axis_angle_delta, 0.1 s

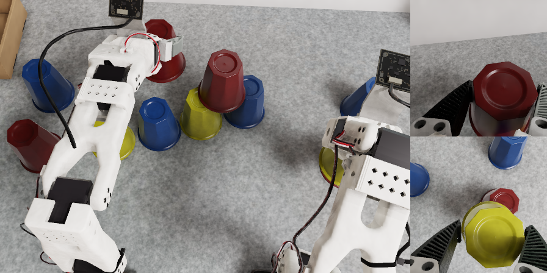R 172 -189 148, 43 -14 -89, -31 -95 0, 57. L 339 67 134, 83 -10 -55, -12 -99 1, 54. Camera -7 -4 559, 41 -1 -91, 1 -100 2

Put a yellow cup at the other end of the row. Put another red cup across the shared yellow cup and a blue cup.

right position: 5.4 2.2 -0.4; rotation: 0.00 0.02 1.00 7.9; gripper: 1.6
left position: -3.4 -0.6 2.3; rotation: -0.01 -0.02 -1.00 1.4; gripper: 1.5
